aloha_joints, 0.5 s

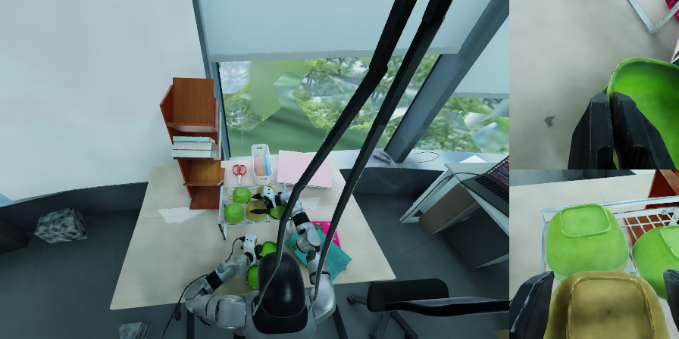R joints -95 -19 44 72 42 13 71, 404 53 218, 13 93 -34, 99 -14 0, 69. L joints -28 51 -38 -31 -87 28 33, 283 24 56, 64 -56 -53, -44 -83 35, 2. Camera -115 66 1021, 67 -3 -74, -6 -100 -1
[-0.488, 0.891, -0.667, -0.543, -1.512, 0.483, 0.578, 0.03, -1.659, -0.338, 0.764, 1.250, 0.733, 0.231, 1.243, 0.82]

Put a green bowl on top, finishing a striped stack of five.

[-0.508, 1.048, -0.451, -0.649, -1.782, 0.492, 0.466, 0.00, -1.626, -0.415, 0.656, 1.170, 0.849, 0.250, 1.288, 0.82]
